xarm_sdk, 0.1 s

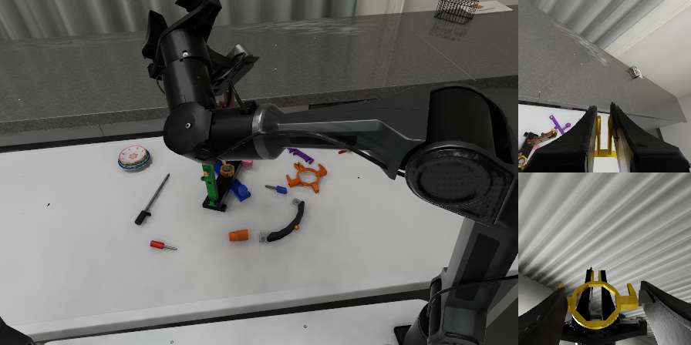R 351 49 419, 89 20 41, 17 68 -71, 64. L 416 78 474, 75 -53 -39, -13 -71 69, 13. Camera -172 -31 582, 72 -4 -70, -9 -99 -4
right.set_servo_cartesian([350.7, 48.8, 419.2, -60.3, 34.8, -59.1])
right.set_gripper_position(545)
left.set_servo_cartesian([416.0, 77.6, 473.9, 119.5, -37.1, 36.1])
left.set_gripper_position(114)

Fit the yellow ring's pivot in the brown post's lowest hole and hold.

right.set_servo_cartesian([336.5, 49.7, 444.5, -57.0, 32.8, -54.8])
right.set_gripper_position(542)
left.set_servo_cartesian([430.1, 80.0, 495.1, 112.4, -39.5, 42.9])
left.set_gripper_position(0)
